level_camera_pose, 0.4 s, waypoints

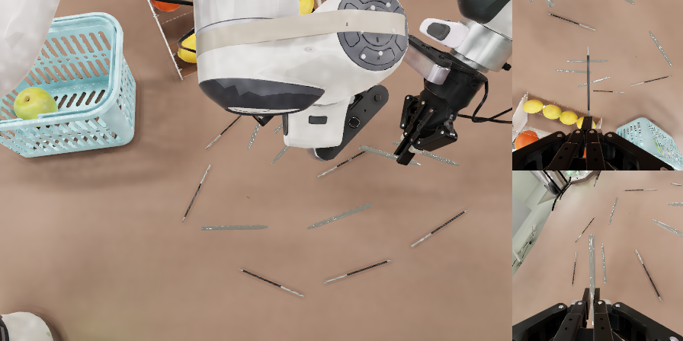R 160 733 340, -49 69 -53, -26 46 85, 8. L -45 609 392, -29 87 40, -71 9 -70, 2. Camera 851, -11 91 40, 99 12 0
R540683335451569447474546585008 L489652348471587540429509430002

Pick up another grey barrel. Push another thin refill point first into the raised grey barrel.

R536680336447565445469545584000 L496647336454565561459545421002
